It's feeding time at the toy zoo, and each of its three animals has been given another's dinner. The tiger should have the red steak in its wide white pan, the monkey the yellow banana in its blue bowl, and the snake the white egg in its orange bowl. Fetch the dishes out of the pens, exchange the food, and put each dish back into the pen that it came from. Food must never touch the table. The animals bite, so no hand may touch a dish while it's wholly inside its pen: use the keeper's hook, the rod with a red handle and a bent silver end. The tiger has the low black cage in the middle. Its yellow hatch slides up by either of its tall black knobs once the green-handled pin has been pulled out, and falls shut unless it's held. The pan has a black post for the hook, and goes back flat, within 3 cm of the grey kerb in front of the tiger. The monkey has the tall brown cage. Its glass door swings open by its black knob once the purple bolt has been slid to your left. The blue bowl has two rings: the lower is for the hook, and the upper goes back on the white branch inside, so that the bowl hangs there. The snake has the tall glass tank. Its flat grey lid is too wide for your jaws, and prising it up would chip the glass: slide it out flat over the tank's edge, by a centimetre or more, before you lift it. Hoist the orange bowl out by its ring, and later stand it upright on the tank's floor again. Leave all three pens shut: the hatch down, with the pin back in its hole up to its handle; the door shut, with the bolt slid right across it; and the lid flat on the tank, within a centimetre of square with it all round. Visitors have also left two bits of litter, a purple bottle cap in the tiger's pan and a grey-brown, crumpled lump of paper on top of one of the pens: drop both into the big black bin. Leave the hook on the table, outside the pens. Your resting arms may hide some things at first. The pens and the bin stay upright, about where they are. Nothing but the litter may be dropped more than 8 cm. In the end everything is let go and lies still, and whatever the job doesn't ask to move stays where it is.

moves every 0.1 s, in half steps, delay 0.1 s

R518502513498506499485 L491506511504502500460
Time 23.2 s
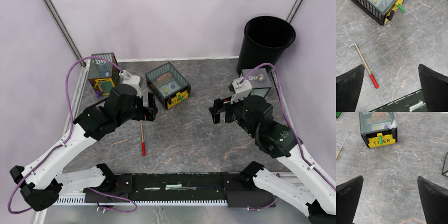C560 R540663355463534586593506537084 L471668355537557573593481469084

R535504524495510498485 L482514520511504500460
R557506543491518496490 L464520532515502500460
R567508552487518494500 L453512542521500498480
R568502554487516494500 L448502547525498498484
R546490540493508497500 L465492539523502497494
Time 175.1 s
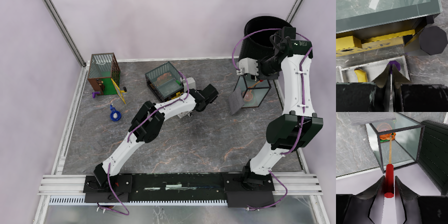C560 R588670390483591538501462592014 L514731402473562573593497537000

R500498496 L492522490492500503500
R500504500 L492524490491502505500
R500508500 L492522490491502505500
R501506503 L492522490492502503500
R501506503 L492522490492502503500
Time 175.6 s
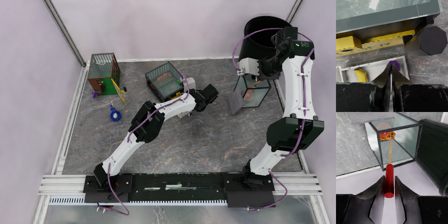C560 R588669389483590539501461592014 L514731402473562573593497537000

R501504503 L492524490492500503500
R501504503 L492524488491500505500
R501504503 L492522488491502505500
R501504503 L492522488491502505500
R501504503 L493522490492502503500
R499504502 L492522488492500503500
R499504502 L492524488491502505500
R499504502 L492522488491500505500
R499504502 L492524488491502505500
R499504502 L492522488491502505500
R499504502 L493522490492502503500
R499504502 L492522488492500503500
L492522488491500505500
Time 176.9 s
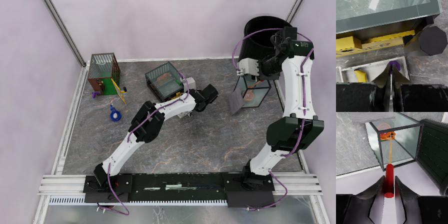C560 R588670389483591538500461592014 L514731402473562574593497537000

L492524488491500505500
L492522488491502505500
L493522490492502503500
R501492498504500500490 L495512491493502501500
R500484496507500499490 L495502491494502499500
R498466486512500499490 L497490492496502498538
R497446477519500497490 L499476493497502497538
R495426467524500495490 L499476493497502497532
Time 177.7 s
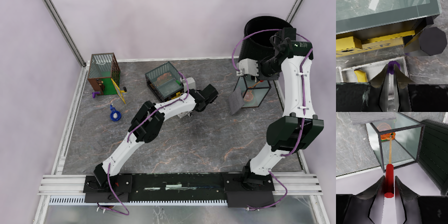C560 R588670389483591539500461592014 L514731402472562574593497537035

R493414462528500495490 L501476494
R493410462530500496490 L501476494
R494414464530500496490 L501476494
R496418465530500496490 L501476494
R496418465531500494490 L500476496
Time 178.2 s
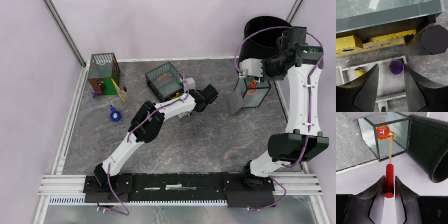C560 R587657383486584552499448585014 L514732402473563573593497537037

R495418467533500495490 L501476498
R494422469531500494490 L501476503
R497436477526500496490 L502478505
R497446481521500496490 L501484507
R499452487521500496490 L502490505
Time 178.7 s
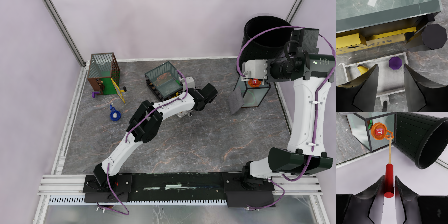C560 R586647377487577563498437577014 L514729401474564572593497536037

R499452488521500496490 L500496504
R499450487521500496490 L500496504
R499452487520500496490 L500496504
R500462491517500497490 L502496505
R499464493514500498490 L502496505
